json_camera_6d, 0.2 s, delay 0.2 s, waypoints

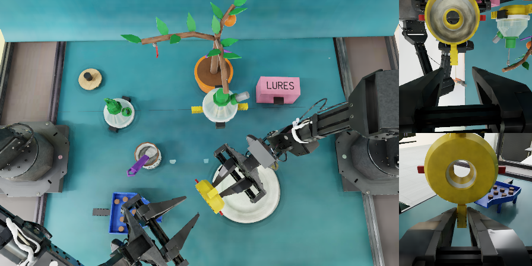R 32 143 673, -79 59 -17, -62 -76 21, 12. L -24 148 548, 73 -46 50, -62 -75 22, 34. Camera 796, 0 -26 -97
{"right": {"position": [0.032, 0.143, 0.673], "rotation": [0.005, -0.265, -0.964, -0.616, -0.760, 0.206], "gripper": 0.012}, "left": {"position": [-0.024, 0.148, 0.548], "rotation": [-0.271, 0.471, 0.840, -0.622, -0.751, 0.220], "gripper": 0.034}}

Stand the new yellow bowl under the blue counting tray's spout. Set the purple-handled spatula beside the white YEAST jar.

{"right": {"position": [0.033, 0.144, 0.673], "rotation": [0.004, -0.269, -0.963, -0.619, -0.757, 0.210], "gripper": 0.000}, "left": {"position": [-0.007, 0.141, 0.555], "rotation": [-0.271, 0.466, 0.842, -0.615, -0.757, 0.221], "gripper": 0.035}}
